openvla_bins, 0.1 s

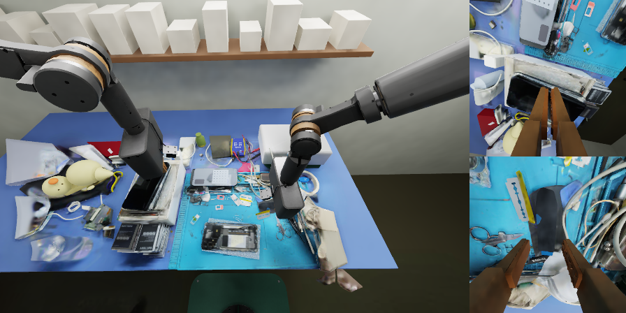R 131 144 509, 2 60 80, -4 -80 60, 31. L -201 32 445, 1 60 80, 26 77 -58, 2. Base. Camera 538, -2 -60 -80

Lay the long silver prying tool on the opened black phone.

128 125 125 128 128 128 109 128 128 128 128 128 128 6 128 128 128
